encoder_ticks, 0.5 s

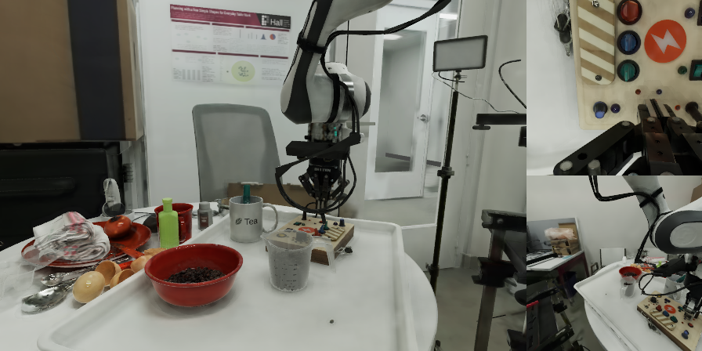R joints -2 51 -27 -109 43 151 38, 522 -299 74, 2 0 -100, 99 -10 2, 0. Camera 341 487 307, 39 -90 -18, -92 -40 1
2030,2624,1746,810,2539,3765,2483,0

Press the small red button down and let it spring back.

2013,2663,1747,857,2529,3744,2480,0
